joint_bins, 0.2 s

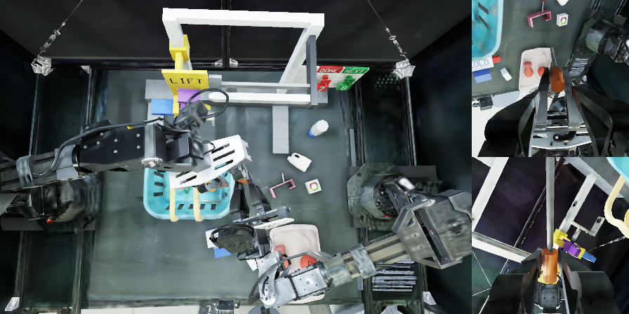R joints 23 14 0 106 -98 -102, 28 -40 311, 95 21 -23, -30 83 -47, 16. L joints 9 6 -20 -12 73 -97, 38 -13 348, -12 -53 -84, 31 -83 47, 36. Camera 1 -1 899, 14 -3 -99, 0 -100 3

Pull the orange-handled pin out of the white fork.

128 128 128 128 128 128 0 128 130 128 127 127 128 154
